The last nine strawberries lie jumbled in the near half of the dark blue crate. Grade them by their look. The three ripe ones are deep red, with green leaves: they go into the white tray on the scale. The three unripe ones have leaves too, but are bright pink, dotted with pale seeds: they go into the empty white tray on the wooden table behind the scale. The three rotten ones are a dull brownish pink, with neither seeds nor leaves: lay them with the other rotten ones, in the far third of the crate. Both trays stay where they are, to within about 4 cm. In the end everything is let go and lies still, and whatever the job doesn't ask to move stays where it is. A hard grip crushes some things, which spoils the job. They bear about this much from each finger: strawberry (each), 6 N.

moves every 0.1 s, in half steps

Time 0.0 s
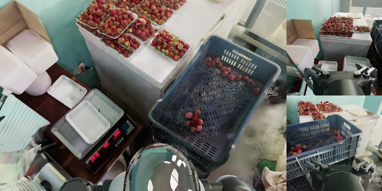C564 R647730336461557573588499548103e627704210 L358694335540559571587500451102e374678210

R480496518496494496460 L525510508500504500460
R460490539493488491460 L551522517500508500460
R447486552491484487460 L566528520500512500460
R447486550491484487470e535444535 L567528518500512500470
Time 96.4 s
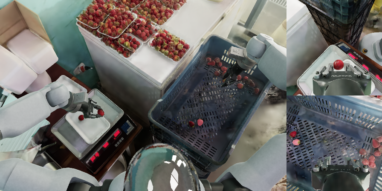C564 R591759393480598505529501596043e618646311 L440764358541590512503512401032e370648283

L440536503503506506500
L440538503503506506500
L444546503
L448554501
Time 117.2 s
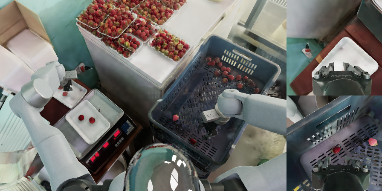C564 R559772329478597489470504595044e631647291 L385806416496597525513525404029e401671332

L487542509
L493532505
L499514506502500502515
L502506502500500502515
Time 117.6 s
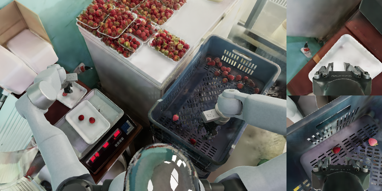C564 R559772329478597489470504595044e631647291 L383811417495597526513526404037e402676333

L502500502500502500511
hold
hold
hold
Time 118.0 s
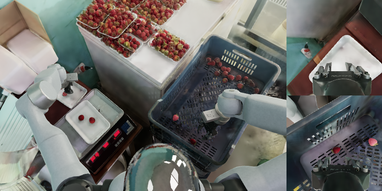C564 R559772329478597489470504595044e631647291 L384811417496597526513526404043e402676333

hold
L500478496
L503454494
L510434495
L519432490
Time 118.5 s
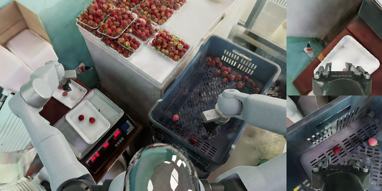C564 R559772329478597489470504595044e631647291 L384801417495596526513527404043e400668331

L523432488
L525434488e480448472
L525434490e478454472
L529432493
